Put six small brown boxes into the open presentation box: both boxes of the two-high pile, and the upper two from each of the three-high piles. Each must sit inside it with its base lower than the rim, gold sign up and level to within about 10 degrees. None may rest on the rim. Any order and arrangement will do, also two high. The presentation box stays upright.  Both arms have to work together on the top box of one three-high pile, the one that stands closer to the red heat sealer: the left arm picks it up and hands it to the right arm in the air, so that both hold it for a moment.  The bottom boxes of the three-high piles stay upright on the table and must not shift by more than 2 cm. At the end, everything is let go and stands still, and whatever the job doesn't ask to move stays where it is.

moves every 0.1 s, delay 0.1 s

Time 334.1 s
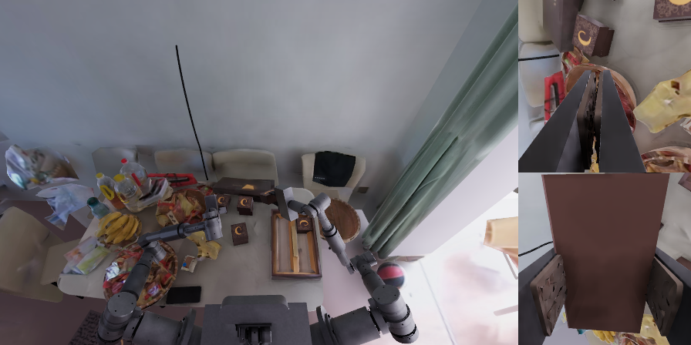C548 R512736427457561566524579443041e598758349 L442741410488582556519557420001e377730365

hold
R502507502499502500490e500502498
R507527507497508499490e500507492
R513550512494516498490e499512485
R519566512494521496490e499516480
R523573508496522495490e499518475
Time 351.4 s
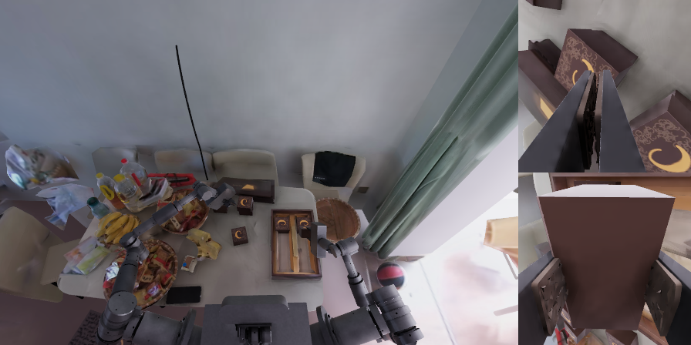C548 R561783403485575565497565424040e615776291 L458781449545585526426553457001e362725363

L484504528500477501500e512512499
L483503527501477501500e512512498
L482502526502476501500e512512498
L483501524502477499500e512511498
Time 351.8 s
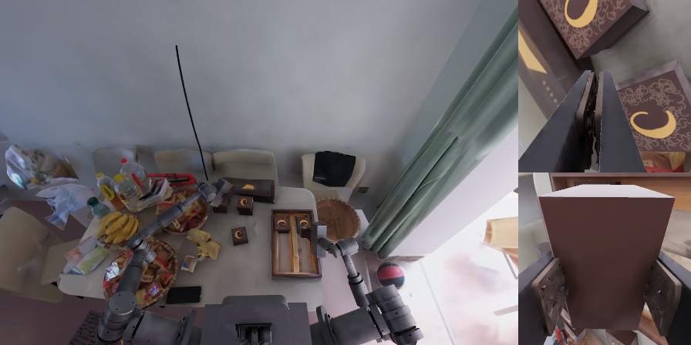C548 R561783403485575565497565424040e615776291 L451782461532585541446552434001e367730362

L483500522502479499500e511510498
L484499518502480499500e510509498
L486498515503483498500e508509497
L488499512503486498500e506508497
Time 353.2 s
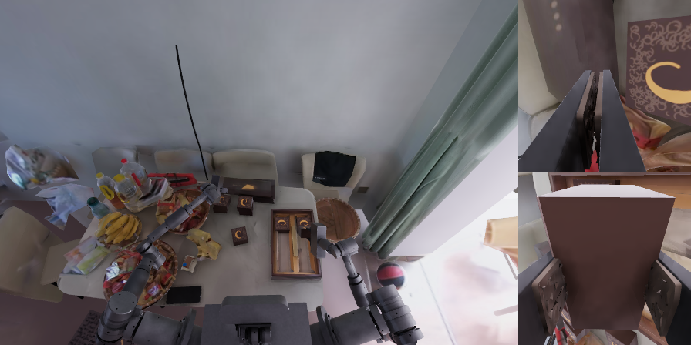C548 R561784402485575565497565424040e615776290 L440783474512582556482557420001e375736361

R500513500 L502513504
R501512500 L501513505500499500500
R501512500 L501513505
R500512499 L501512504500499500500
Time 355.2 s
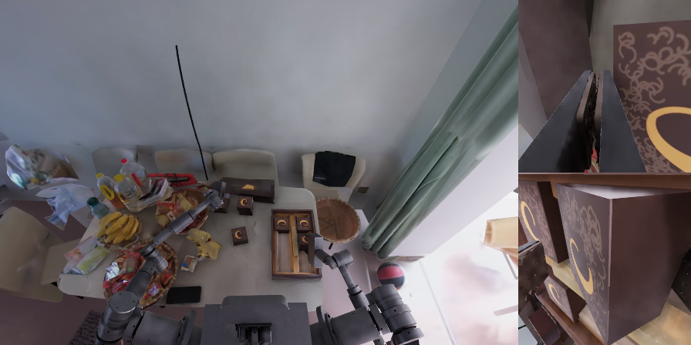C548 R561807398484575565498565424079e618774275 L440797474511582556484557420001e377740358

R500504491 L498500495
R500498492498500500500 L499499500
R499493490497500500500 L500497503
R499491490496500500500 L500497504
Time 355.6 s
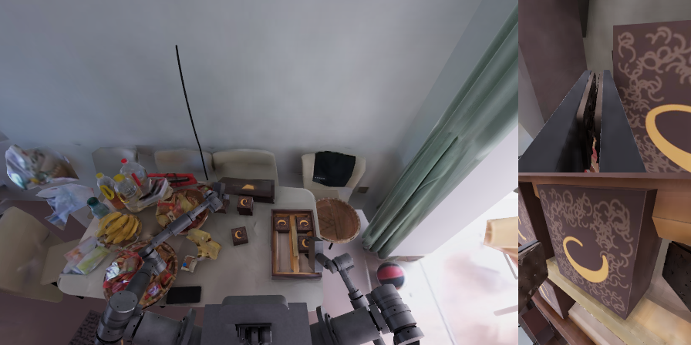C548 R561807394484576563498564423079e619773271 L440796472511582556484557420001e376741358

R500494492497500500500 L500497503
R499491495498500501500 L500498501
R500488495497500501500
R500487496497501500500
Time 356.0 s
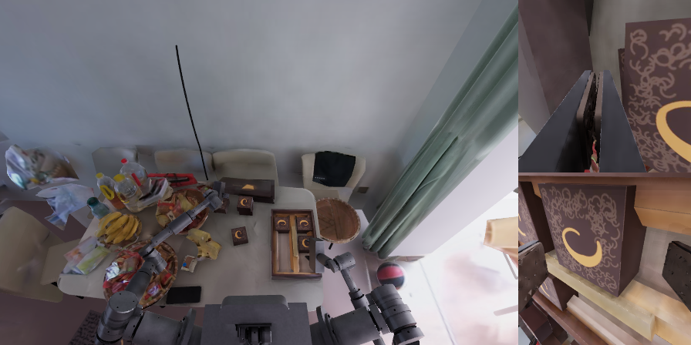C548 R561804390484579559497560420079e618774272 L440795473511582556484557420001e376740358

R499487496497500500500
R499487496497500500500
R500487496498500500500
R500491497
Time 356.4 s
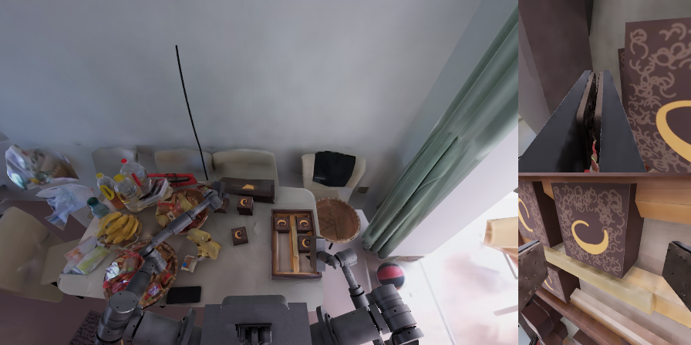C548 R560798388485582556497556417079e617775276 L440795473511582556484557420001e376740358

R505483500501499500500 L500485495503499500540
R510472502502497499500 L499469489505499500540
R520473504506494498500 L497472481510498500540
R528477504509492498500 L498477475514497500536
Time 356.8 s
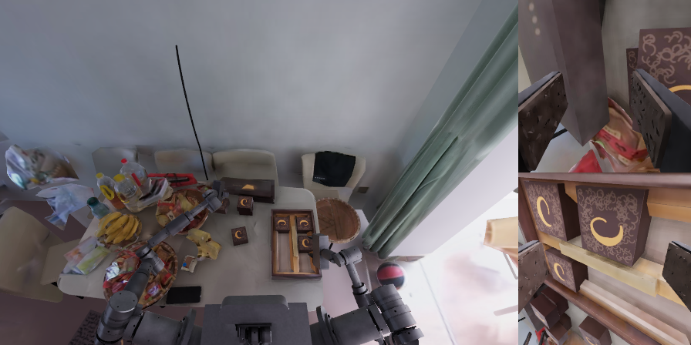C548 R563789389482580558501559419079e620774279 L440786470510578562485563424049e372741356

R531479503508491498500 L496484472515496500522
R534480504508491497500 L498482472516497500500
R533480504509491496500 L497483472515497501500
R532480504509491497500 L497482472515496501500
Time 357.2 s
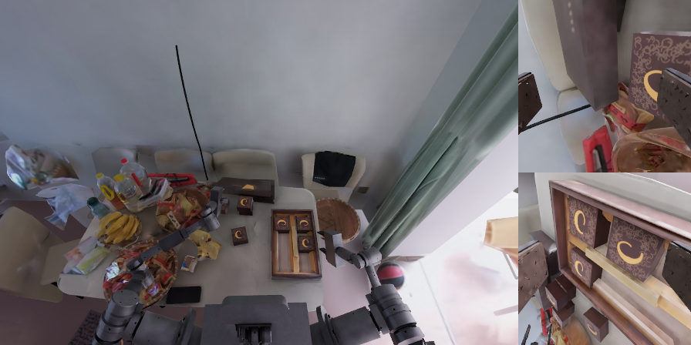C548 R576780391476572565514568428079e634767272 L440777459507562578489579439078e364749345

R532480503508491497500 L498482471515496500500
R532480503508491497500 L498482472515497500500
R519490502505496498500 L499492484508499500500
R505499500 L498501496
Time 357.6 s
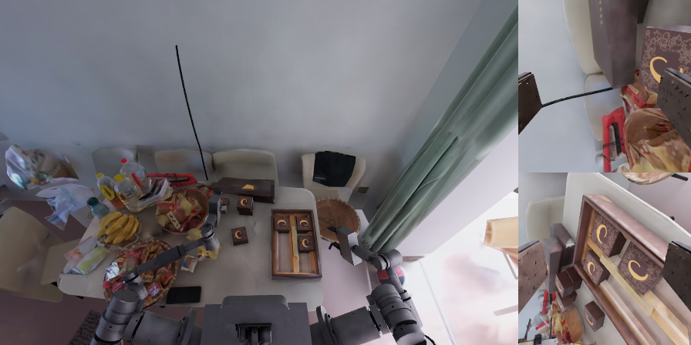C548 R588771393470565570526576440079e647756264 L439770448502544590491590457078e360755336

hold
hold
hold
L502506500e501499502
L505521500e498495505
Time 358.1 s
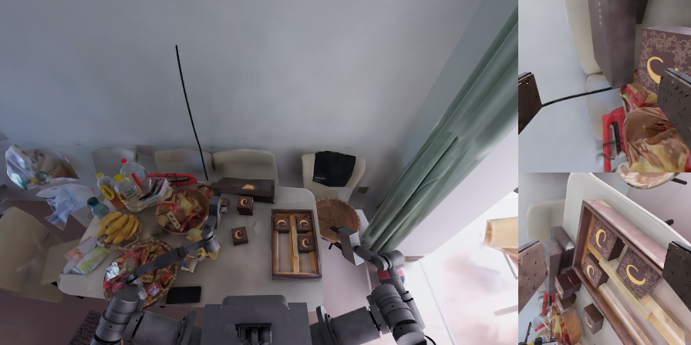C548 R589771393471565570526576441079e648755262 L439770447502543590491590457078e359756335

L507539500e496491508
L504551500e495489510
L498553499e494488509
L494547499e495490508
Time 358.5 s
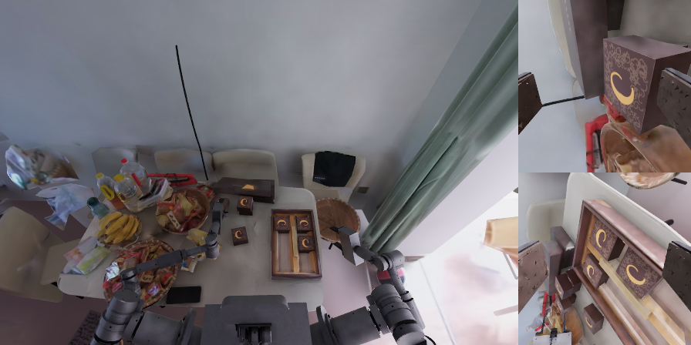C548 R589771393471565570526576441079e648755262 L441788447502543590492590457078e358753338

L494529500e497494505
L497510500e499498502
hold
hold
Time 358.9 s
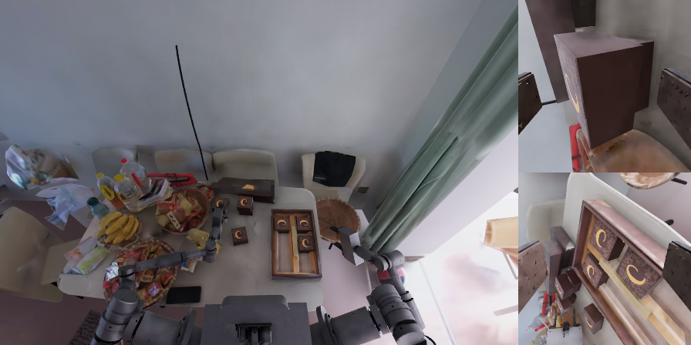C548 R589771393471565570526576441079e648755262 L438798446502544590491590457078e356750339

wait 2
L500502506
L500505511500499500500
L500506513
L500506513
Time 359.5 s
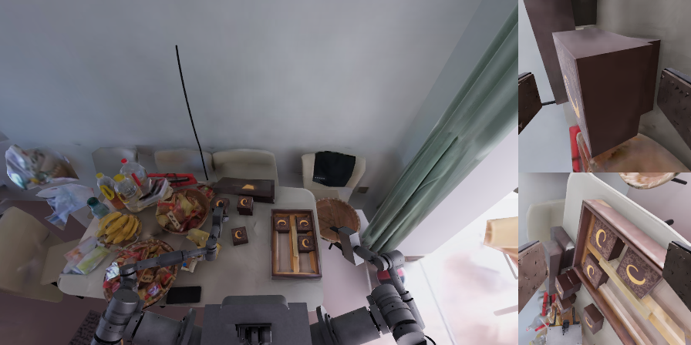C548 R589771393471565570526576441079e648755262 L438799450501543590491590457078e357750340

L500505512
L501505512
L501506512
L501503507
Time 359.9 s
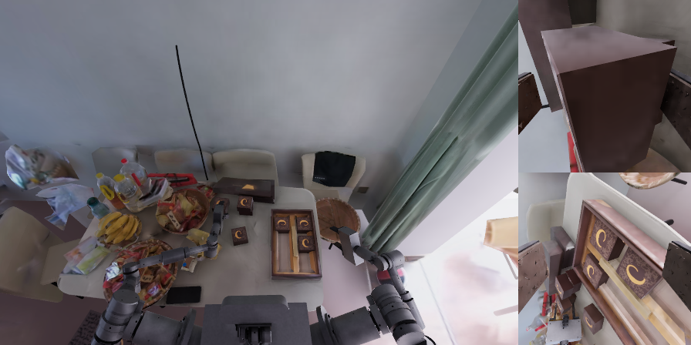C548 R589771393471565570526576441079e648755262 L438802455501543590491590457078e360749342

L500493502
L500486500
L500483501500499500488
L500482501500499500488
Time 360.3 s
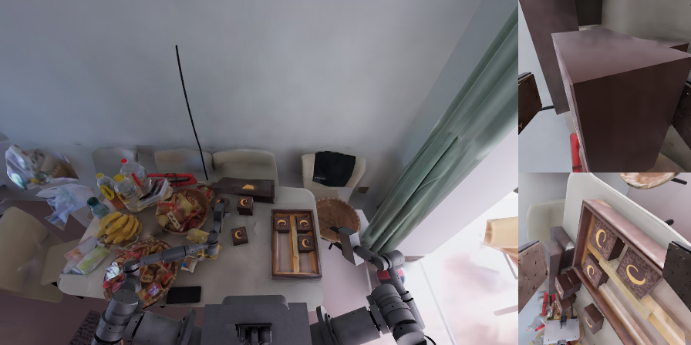C548 R589771393471565570526576441079e648755262 L439799456501543590491590457073e360749343

L500488501500500500484
L500496501500500500487
L500499500500500500484
L500498499500500500488
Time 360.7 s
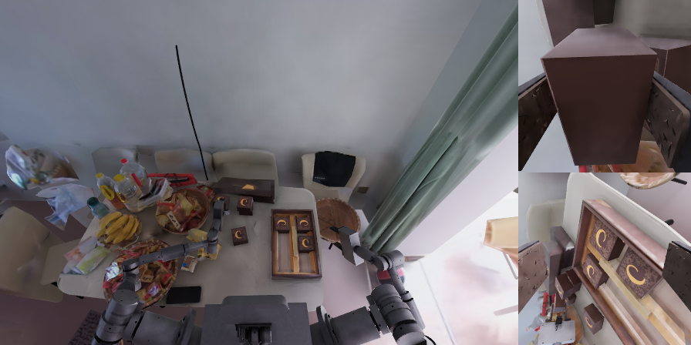C548 R589771393471565570526576441079e648755262 L439794456501543590492590457048e359747344

L500498500500500500487
L500498500500500500488
L500496500500500500491
L500494500500500500492
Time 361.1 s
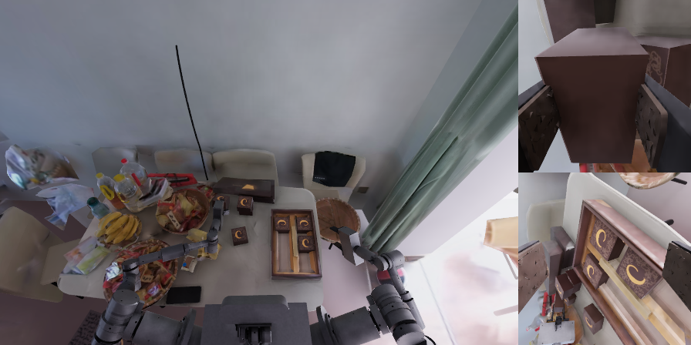C548 R589771393471565570526576441079e648755262 L439794456501543590491590457039e359747345

L500485500500500501492
L499476500
L499464501
L499456501
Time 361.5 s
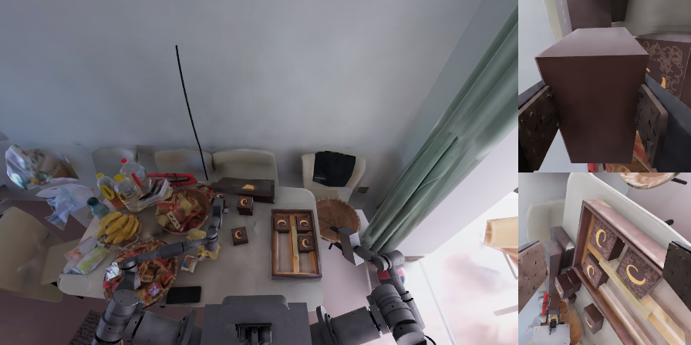C548 R589771393471565570526576441079e648755262 L439786456501544590491590457039e358745346

L500474501
L501493500
hold
hold
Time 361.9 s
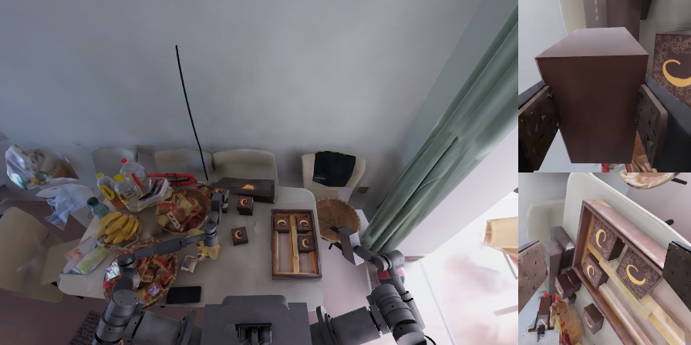C548 R589771393471565570526576441079e648755262 L439776457501543590491590457039e357742348

hold
L506501500500502499490e501499501
L524501500500506499490e506498505
L547501499500511499490e514496511
L569500496501517498490e520493516
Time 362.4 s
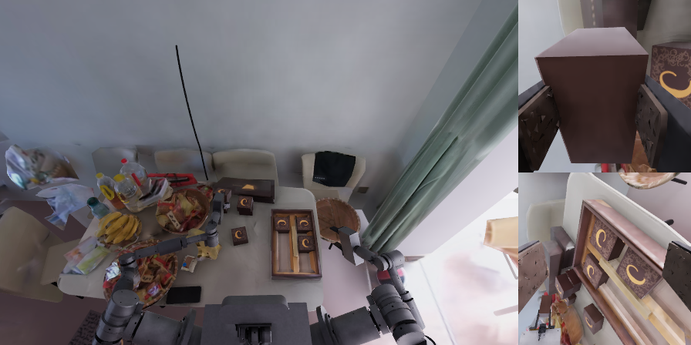C548 R589771393471565570526576441079e648755262 L445777457506543590489590457039e359741350

L586500490501522498490e525491518
L599500481501526498490e531488521
L606500471502528498490e535485522
L608500461501530499490e538483522
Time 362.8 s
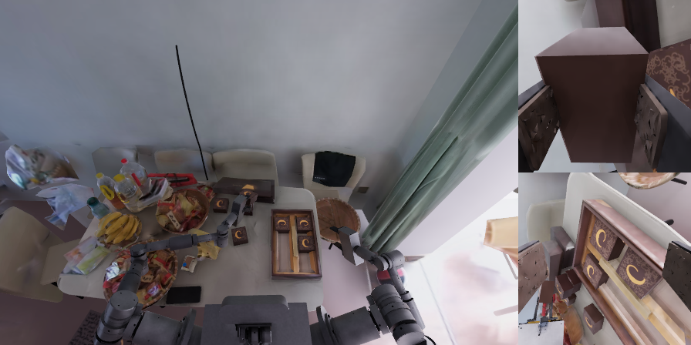C548 R589771393471565570526576441079e648755262 L484778451538541583478591464039e370737358

L605501452501531500490e540480521
L598502445501532500490e541478519
L586504441501531502490e541476516
L573505438501529503490e540476513
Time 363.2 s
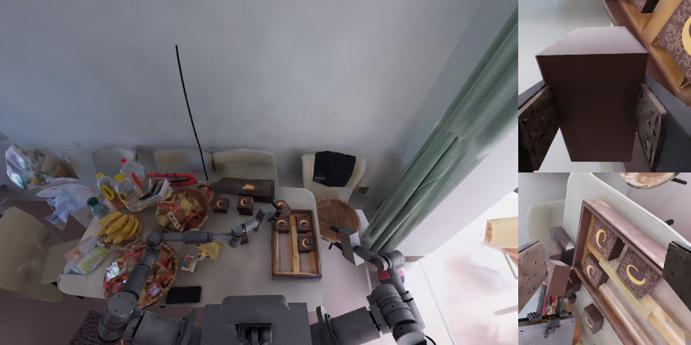C548 R589771393471565570526576441079e648755262 L527779431571541557465591479039e386729366

L561506440501527504490e538476510
L547507445501524504490e534478507
L535507452501521504490e529481505
L525505462501517504490e524484503
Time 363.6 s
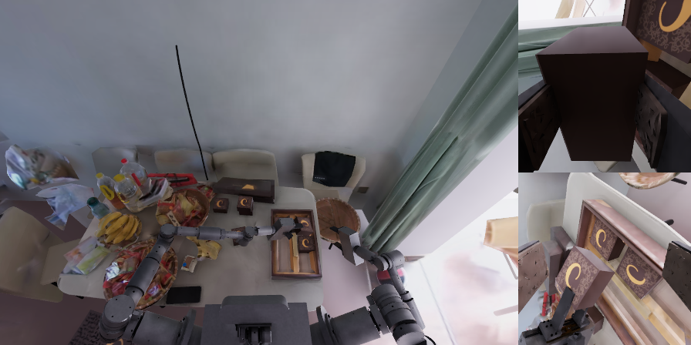C548 R589771393471565570526576441079e648755262 L551783406585545527455589495039e401720370

L516504472500512503490e517488501
L508503485500507502490e510493501
L503501495e504497500
hold
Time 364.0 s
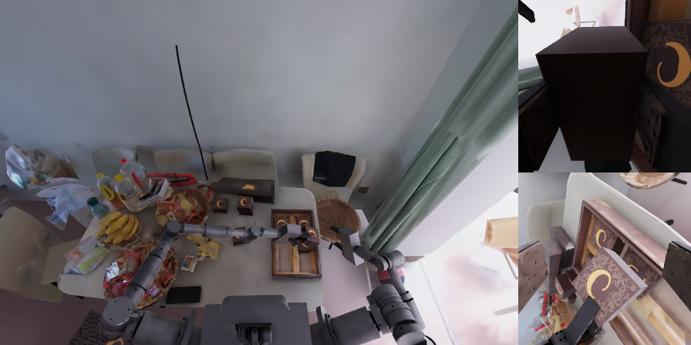C548 R589771393471565570526576441079e648755262 L557785397586548513451587502039e407715371

hold
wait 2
L500506500
L500512500
L499514499
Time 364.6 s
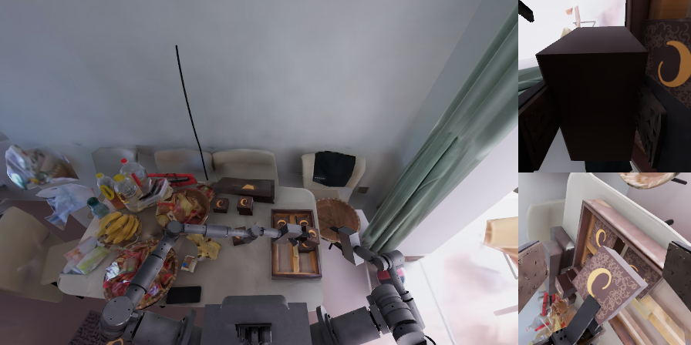C548 R589771393471565570526576441079e648755262 L558786397586548513451587502039e408716371

L499515499
L500514500
L500513500
L500508499500500499539e499512495
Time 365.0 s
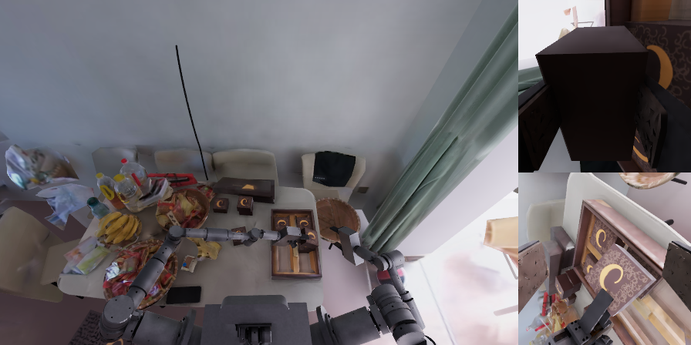C548 R589771393471565570526576441079e648755262 L557792397586549513451587502039e408722369

L500504499500500499539e498508497
L500503499500500500524
L500503500
L494501501
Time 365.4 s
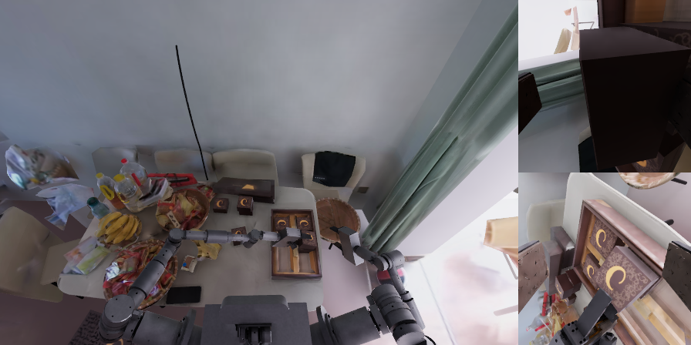C548 R589771393471565570526576441079e648755262 L557794397587548513451587503078e407725368

L489500500
L487498501
L487495501
L487494502
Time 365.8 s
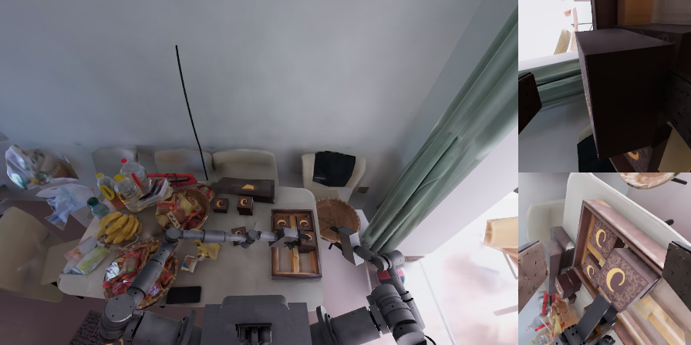C548 R589771393471565570526576441079e648755262 L553793396587548513451587503078e404724368

L490496502
L486483502
L481469501
L489469502
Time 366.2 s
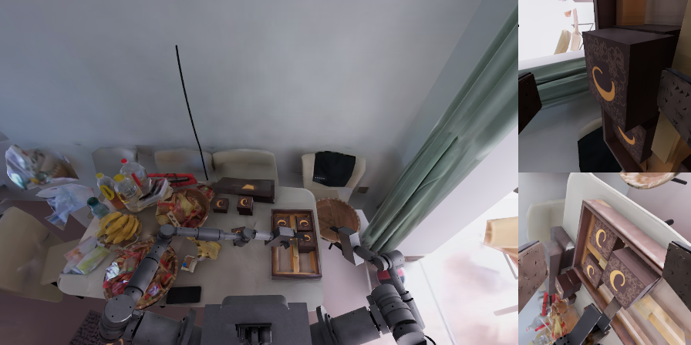C548 R589771393471565570526576441079e648755262 L547788396587548512451587502078e398719371

L497473505
L500479502500500500460
L500481501500500500460
L500490500500500500460
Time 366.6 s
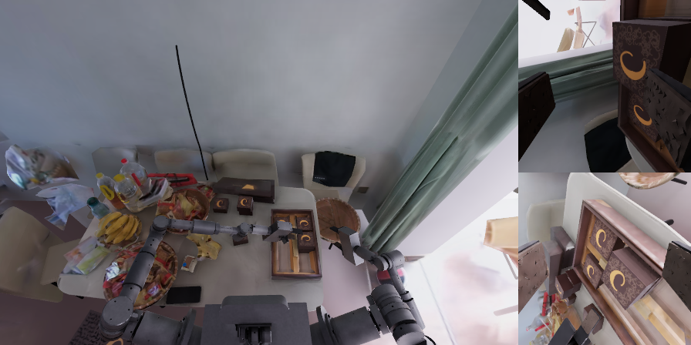C548 R589771393471565570526576441079e648755262 L546777397587548513451587502048e395709374

L500497501500500500467
L500500500500500500482
hold
hold
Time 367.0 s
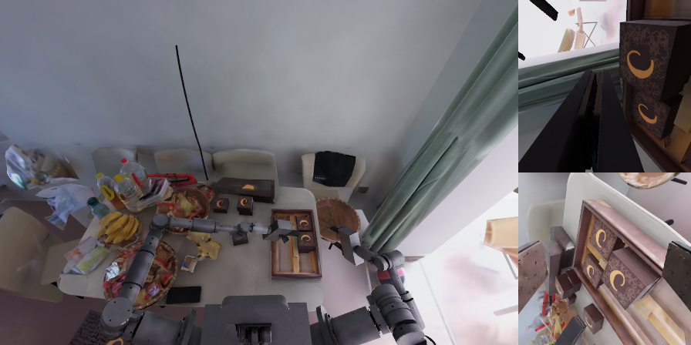C548 R589771393471565570526576441079e648755262 L546775397587548513451587503001e395707374

hold
L499498505500498499500e499501500
L499494520500494499500e499500500
L497490540500488499500e501498500
L492486557499482498500e500499500
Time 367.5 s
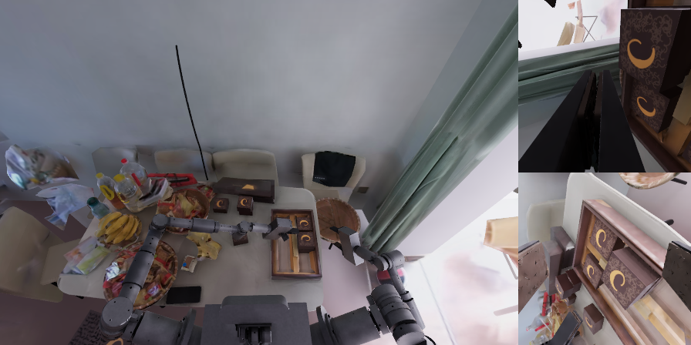C548 R589771393471565570526576441079e648755262 L545774403586547518452588499001e395707374

L484485570498477498500e499499500
L474487578498474499500e499498500
L463490582496471500500e500497501
L453494580495470501500e500497501
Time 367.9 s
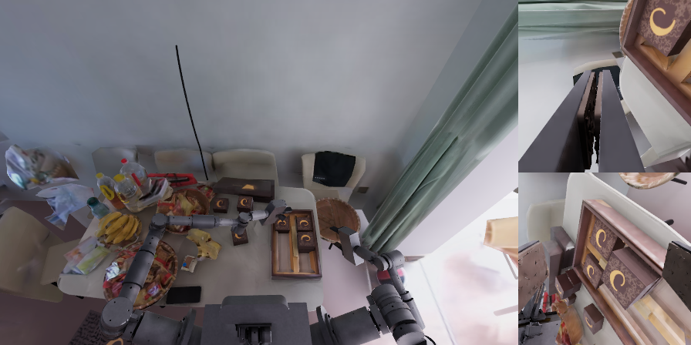C548 R589771393471565570526576441079e648755262 L536769434575547547457588480001e395706375

L443500573493470503500e500497501
L436507561490470504500e500497501
L433512548488471505500e500497501
L433516534486474506500e500497501
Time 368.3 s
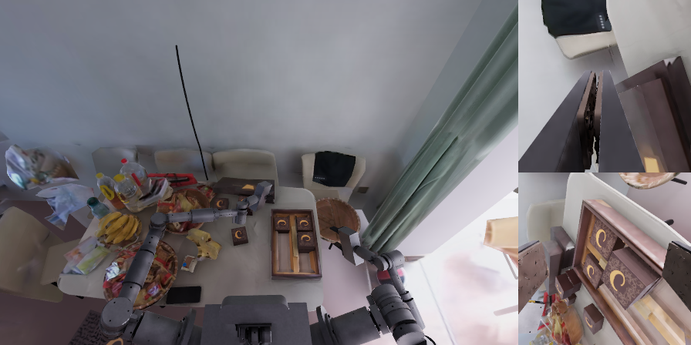C548 R589771393471565570526576441079e648755262 L510770464545557569469582452001e394705375

L438519519485477505500e500497501
L445520507485480505500e500497500
L453517500486484505500e500498500
L465514494488488504500e500498500
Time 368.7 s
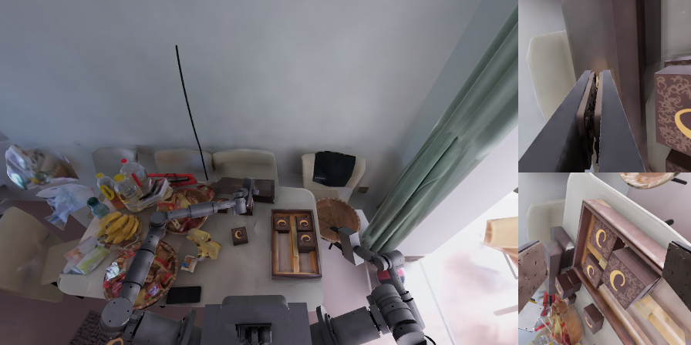C548 R589771393471565570526576441079e648755262 L484778471517575564483567427001e394704375

L475510493491491503500e501499500
L486506495495495501500e500499500
L496502499e500500500
hold
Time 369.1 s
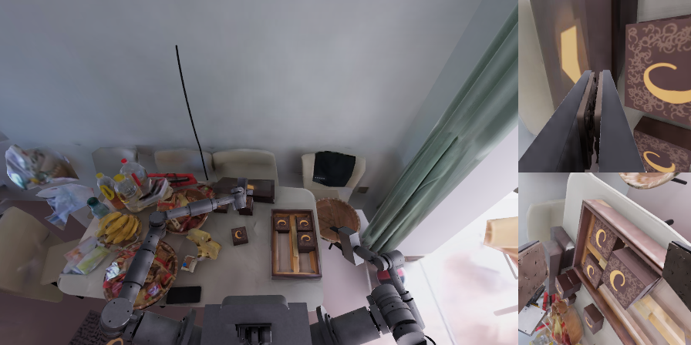C548 R589771393471565570526576441079e648755262 L474782468507582557490558419001e394703375

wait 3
L500505502
L501511504500499500500
L501513505
L501513505
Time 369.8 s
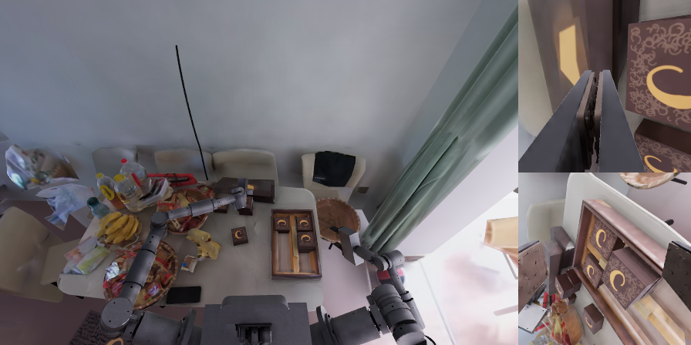C548 R589771393471565570526576441079e648755262 L474784470507582557490558419001e396704375

L501513505499499501500
L502513505
L503512505500499500500
L501507503
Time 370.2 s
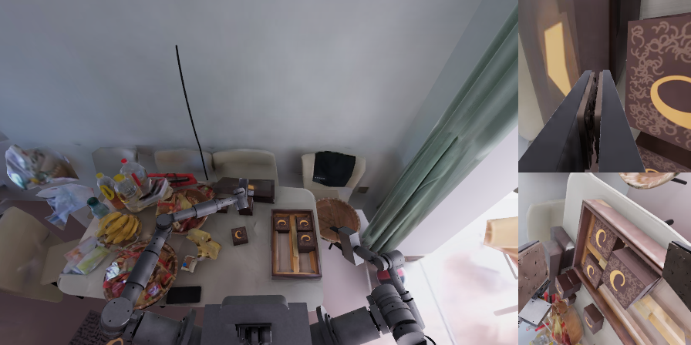C548 R589771393471565570526576441079e648755262 L475789472506582557491557418001e400707374

L500508503
L501511505
L501513506
L501512506
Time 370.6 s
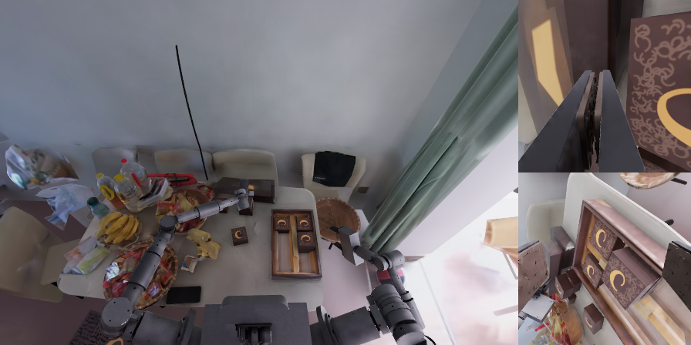C548 R589771393471565570526576441079e648755262 L475793475506582557491557419001e403709373

L501512505
L501506497
L500500489
L499498488
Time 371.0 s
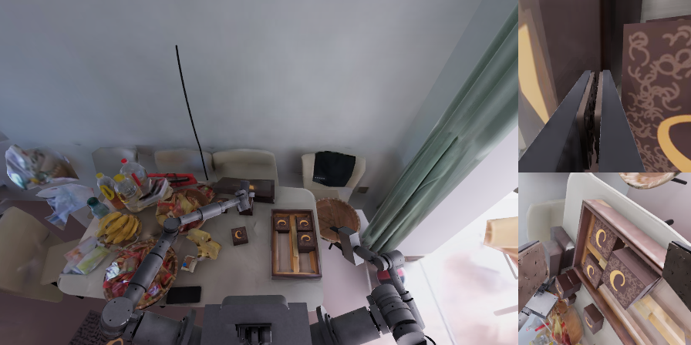C548 R589771393471565570526576441079e648755262 L476797475506582557492557418001e405711373

L496498489
L497498488
L497498488
L498497497
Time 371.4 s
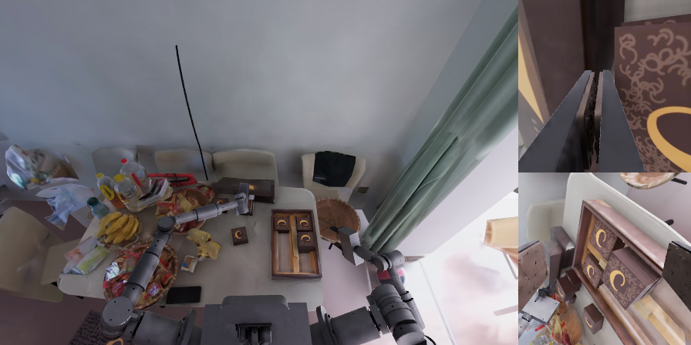C548 R589771393471565570526576441079e648755262 L475796469506582557491557418001e400710373

L499495505
L501484502
L500473498
L483470501
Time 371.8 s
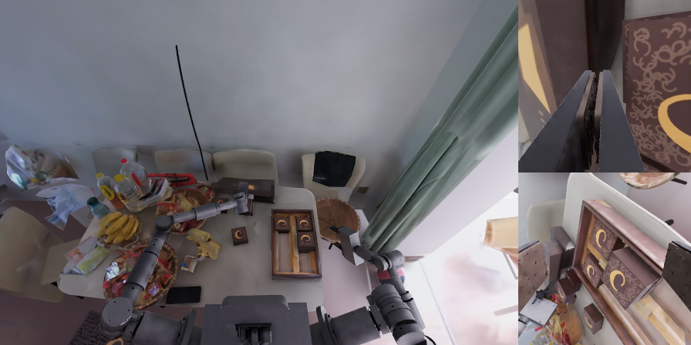C548 R589771393471565570526576441079e648755262 L475792469506582557491557418001e397708374

L465471506
L458472507
L456472507
L458472506
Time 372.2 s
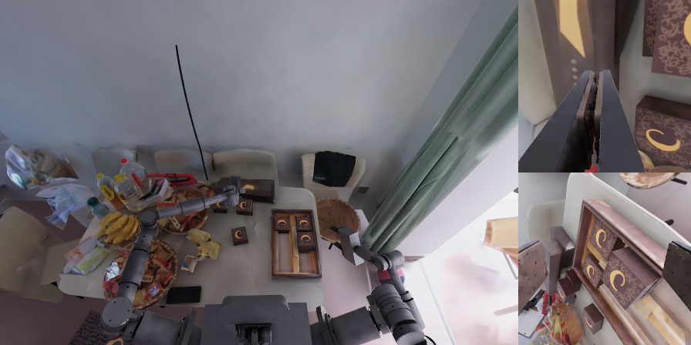C548 R589771393471565570526576441079e648755262 L461779470506582557491557419001e384701375

L458472506
L458472506
L458472506
L475485504
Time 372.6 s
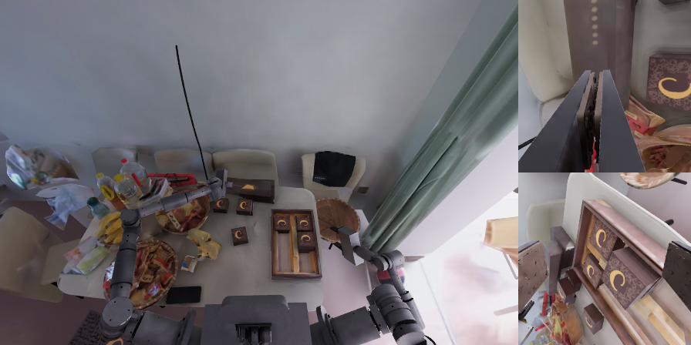C548 R589771393471565570526576441079e648755262 L444767472506582557491557419001e370695373

L493496502
hold
hold
hold
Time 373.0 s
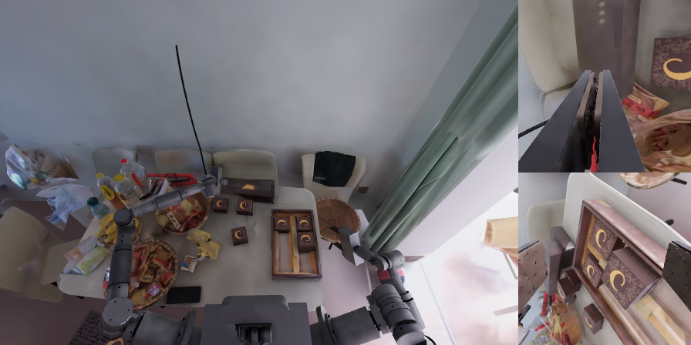C548 R589771393471565570526576441079e647756264 L439764473505582557492557418001e365694371

R484487507501500502500
R468475515502500503500
R463471519504500502500
R462471519504501503500
R462470518503501503500
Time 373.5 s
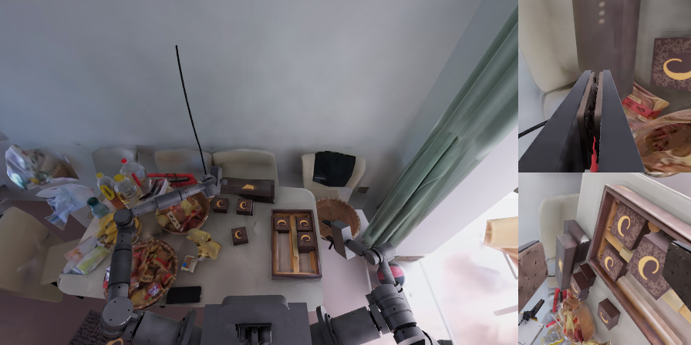C548 R577762398469561573522579443079e643763279 L439764473505582557492557418001e365694371

R461468519504500503500
R461469519504500503500
R462470519504500503500
R478481511503500501500
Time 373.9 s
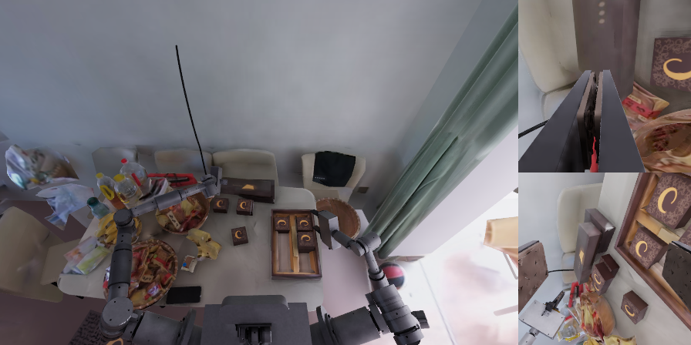C548 R560749406467556576518582446079e634769300 L439764473505582557492557418001e365694371

R493493503
hold
hold
hold
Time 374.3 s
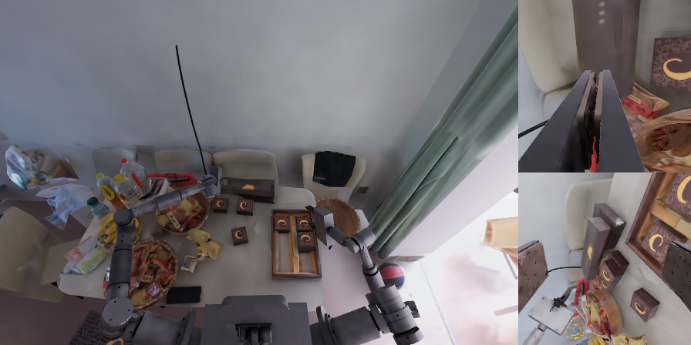C548 R556746407467555577517584448079e629770308 L439764473505582557492557418001e365694371

R499502504499501501500e498501501
R495507516499504504500e493502505
R489515530499508507500e487504508
R481525540498510509500e480506512
R472533547499511509500e474506516
